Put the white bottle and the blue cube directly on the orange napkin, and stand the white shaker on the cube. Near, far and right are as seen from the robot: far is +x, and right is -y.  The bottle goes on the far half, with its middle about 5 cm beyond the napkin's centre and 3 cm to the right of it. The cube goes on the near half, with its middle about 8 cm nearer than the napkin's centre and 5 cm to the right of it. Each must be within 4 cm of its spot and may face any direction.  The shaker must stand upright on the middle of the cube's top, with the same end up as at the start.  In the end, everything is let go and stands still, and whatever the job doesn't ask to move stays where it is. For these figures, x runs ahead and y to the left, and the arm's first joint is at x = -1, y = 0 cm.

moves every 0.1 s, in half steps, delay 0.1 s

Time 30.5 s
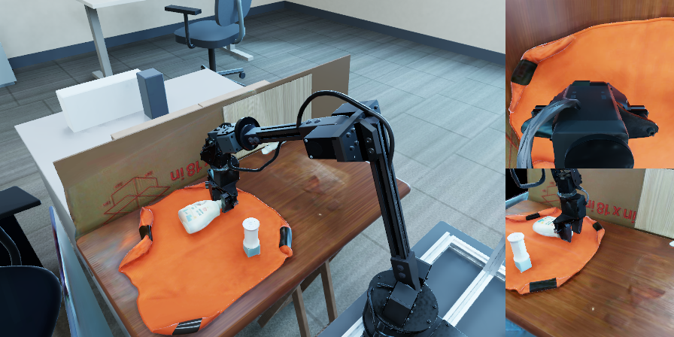C537 R484629387500600501439499579031

hold
hold
hold
R505484504500500500512
R509470508500500500512
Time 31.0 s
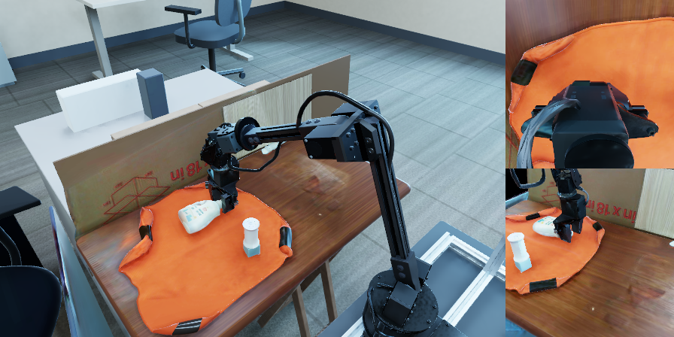C537 R484629387500600500439499579035

R508446506500500500519
R505428504500498500514
R502420507502500504507
R499424507
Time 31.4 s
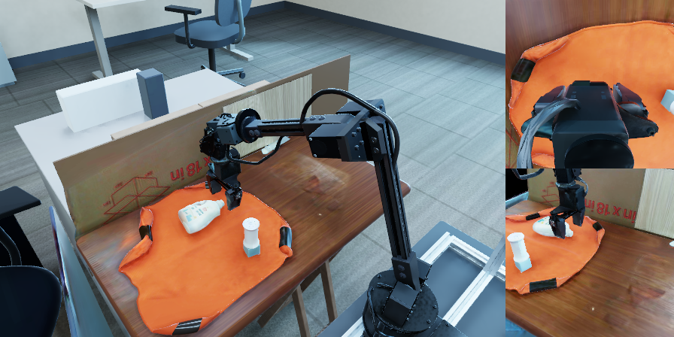C537 R485622386503600497440504580055

R501454506
R501482506
R502492504
R502490504
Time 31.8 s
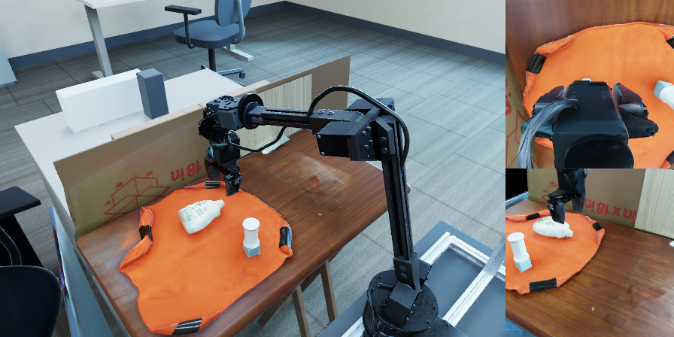C537 R485615386502600498440503580055

R503492503
R503492503
R502494504
R502496501
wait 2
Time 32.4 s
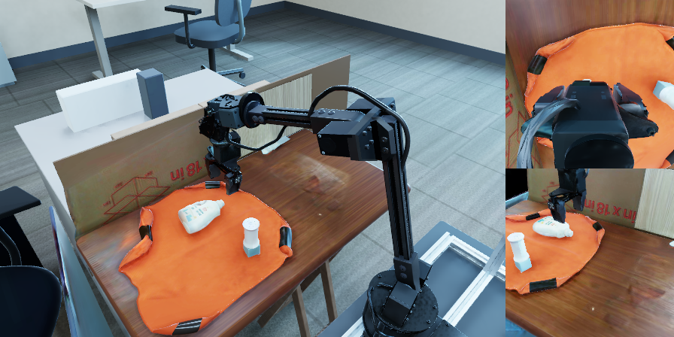C537 R485614386501600498440503580055

hold
hold
hold
hold
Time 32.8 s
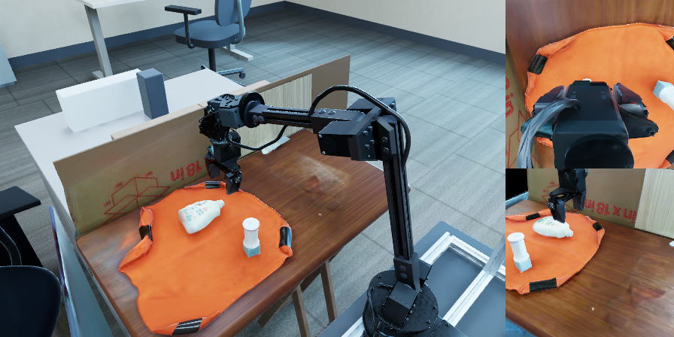C537 R485614386501600498440502580055

hold
hold
hold
hold
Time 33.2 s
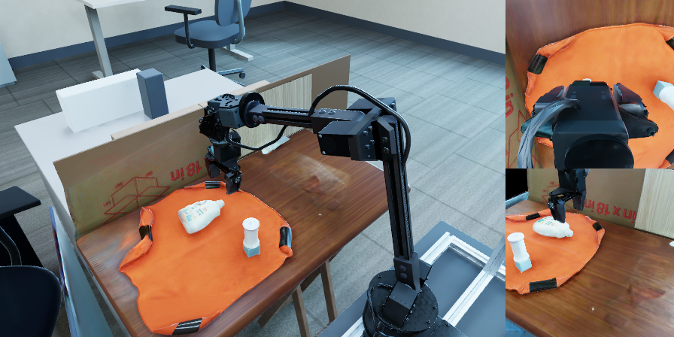C537 R485614386501600498440502580055

hold
hold
hold
hold
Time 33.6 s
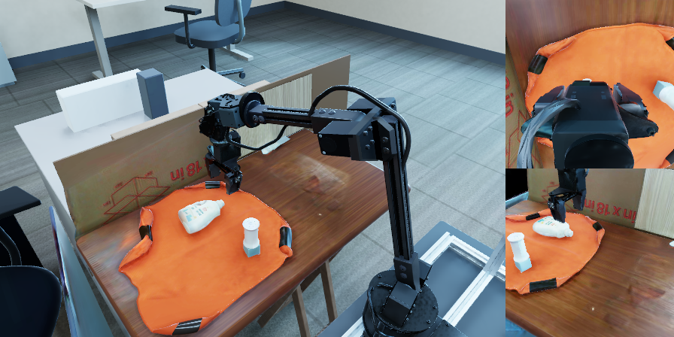C537 R485614386501600498440502580055

done
